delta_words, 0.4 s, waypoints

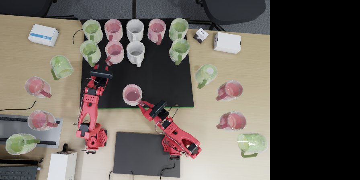R 38 815 150, -63 44 64, -72 -1 -70, 13. L -144 737 298, 15 53 84, 98 1 -18, 35. Camera 919, 0 97 25, 100 0 0

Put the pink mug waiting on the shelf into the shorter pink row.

R up 34 away 2 tipnear 3 tipright 3 close 13 L left 2 up 1 open 1
